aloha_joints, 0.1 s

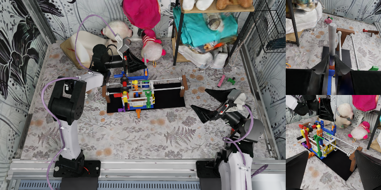R joints -17 27 11 39 -62 21, 216 -206 260, 66 73 18, 74 -67 0, 89. L joints -17 118 72 53 69 -18, 421 15 204, 9 -100 1, -98 -9 19, 9. Camera -157 -10 963, 49 3 -87, 1 -100 -3
[-0.289, 2.061, 1.254, 0.918, 1.199, -0.313, 0.10, -0.290, 0.467, 0.189, 0.673, -1.082, 0.364, 0.99]

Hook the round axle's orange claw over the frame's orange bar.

[-0.287, 2.067, 1.280, 0.874, 1.211, -0.302, 0.00, -0.290, 0.467, 0.189, 0.673, -1.082, 0.364, 1.00]
